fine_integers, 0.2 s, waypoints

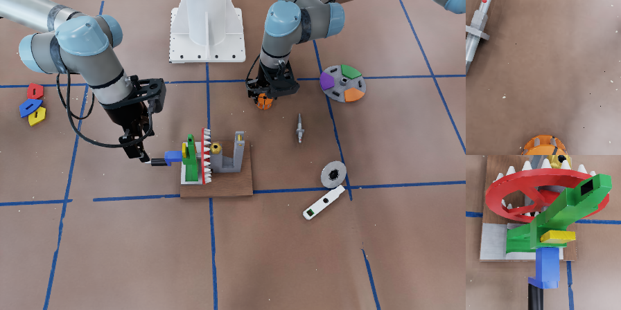R 511 -162 128, 28 21 -94, 96 -5 28, 86. L 301 174 29, 0 0 -100, 18 -98 0, 63. Camera 863 -5 804, -43 7 -90, 7 100 4
51146,-16188,12784,21740,21350,5468,8626,30142,17436,2894,-31245,-2824,-81,6302

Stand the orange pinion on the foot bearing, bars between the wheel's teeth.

51147,-16191,12768,21690,21464,5424,8678,30040,17335,2177,-31284,-2802,-20,6301
